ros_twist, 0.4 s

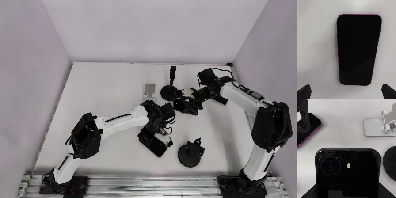R 358 -150 132, 0 64 -76, 100 0 0, 72. L 222 2 75, 3 -6 -100, -76 65 -6, 94. Camera -103 34 888, 55 -1 -84, 0 -100 1

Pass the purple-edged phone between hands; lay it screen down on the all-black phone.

right_twist: {linear: {x: 0.000, y: -0.001, z: 0.001}, angular: {x: 0.00, y: -0.01, z: 0.00}}
right_gripper: {position: 0.030}
left_twist: {linear: {x: 0.002, y: 0.000, z: -0.007}, angular: {x: 0.01, y: 0.00, z: 0.00}}
left_gripper: {position: 0.094}
